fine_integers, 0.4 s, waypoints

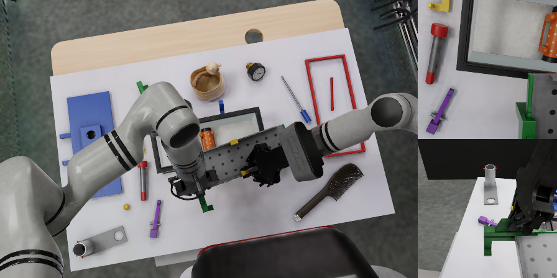R 221 -62 144, -12 69 -71, 99 17 0, 10. L 198 47 148, -28 -5 -96, 17 -99 0, 7. Camera 155 35 984, 18 -3 -98, -17 -98 0
22103,-6210,14406,-15938,-18880,-6538,1001,19760,4717,14800,30716,2568,-4474,681

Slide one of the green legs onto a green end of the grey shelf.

21990,-6259,14352,-15881,-18898,-6484,0,20245,4808,14861,30705,2578,-4496,0
